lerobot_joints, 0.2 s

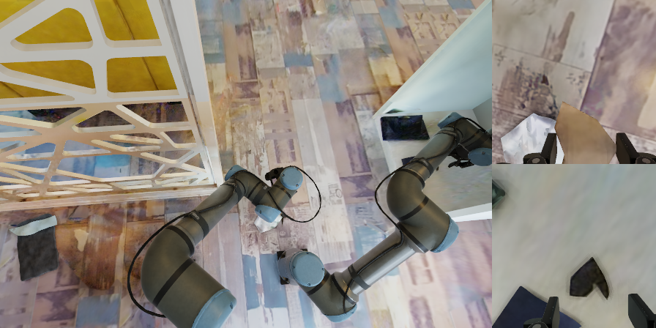R joints -144 -149 -32 -91 91 -9, 400 -1014 119, 0 0 -100, -71 -71 0, 62. L joints -133 -102 -111 -58 89 -60, 281 -199 108, 0 0 -100, 29 -96 0, 56. Camera 60 3 1210, 34 -7 -94, -9 -100 4
{"right_j1.pos": -143.6, "right_j2.pos": -149.2, "right_j3.pos": -31.7, "right_j4.pos": -90.7, "right_j5.pos": 90.7, "right_j6.pos": -8.9, "right_grip.pos": 71, "left_j1.pos": -133.0, "left_j2.pos": -102.3, "left_j3.pos": -111.2, "left_j4.pos": -57.9, "left_j5.pos": 89.0, "left_j6.pos": -60.3, "left_grip.pos": 64}

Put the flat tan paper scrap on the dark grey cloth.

{"right_j1.pos": -143.6, "right_j2.pos": -149.2, "right_j3.pos": -31.7, "right_j4.pos": -90.7, "right_j5.pos": 90.7, "right_j6.pos": -8.9, "right_grip.pos": 71, "left_j1.pos": -127.8, "left_j2.pos": -87.9, "left_j3.pos": -121.5, "left_j4.pos": -62.3, "left_j5.pos": 89.4, "left_j6.pos": -55.4, "left_grip.pos": 19}
